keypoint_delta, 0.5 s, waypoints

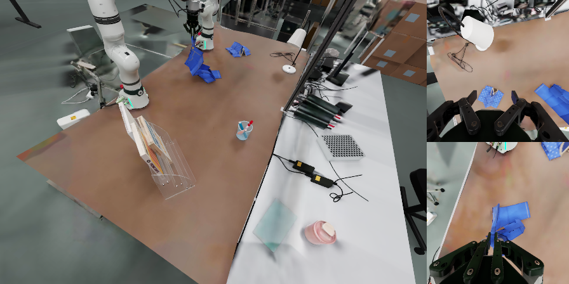R -106 554 1357, -1 100 3, 100 1 -7, 12. L 530 384 1607, 3 100 4, -63 5 -78, 85. Camera 869, 7 81 58, 100 -9 0

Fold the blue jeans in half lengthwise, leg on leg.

R428367527516501496490500489
